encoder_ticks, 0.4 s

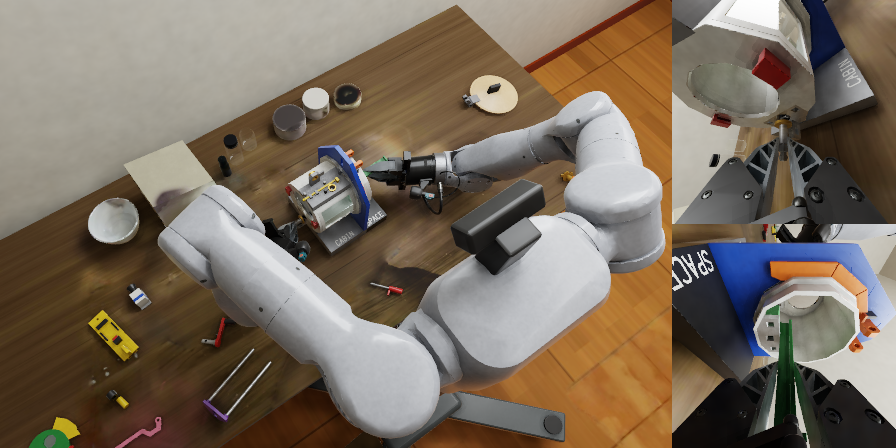R joints -40 -42 -24 -68 -33 -12 -60, 429 -117 99, 55 84 -2, 0 2 100, 16. L joints 173 74 -90 -99 -42 -23 56, 420 105 79, 57 -65 -51, -68 -2 -74, 9. Camera -34 286 1134, 35 -23 -91, -56 -83 0
1598,1574,1779,1273,1669,1906,1369,16,4017,2890,1023,918,1565,1784,2684,9

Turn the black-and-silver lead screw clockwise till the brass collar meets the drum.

1598,1574,1779,1273,1669,1906,1369,0,4018,2890,1019,917,1573,1778,2685,24
